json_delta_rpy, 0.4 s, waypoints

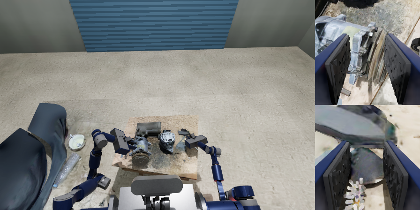R 628 -295 22, 76 23 -61, 28 -96 0, 27. L 440 142 238, 20 -54 -82, -94 -34 0, 30. Camera -119 6 1230, 68 -3 -73, -5 -100 0

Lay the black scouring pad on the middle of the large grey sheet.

{"right": {"position": {"x": -47.7, "y": 38.1, "z": 36.8}, "rotation": {"roll": 0.1, "pitch": -0.2, "yaw": 14.4}, "grip": 0.00}, "left": {"position": {"x": 0.0, "y": 0.0, "z": 0.1}}}
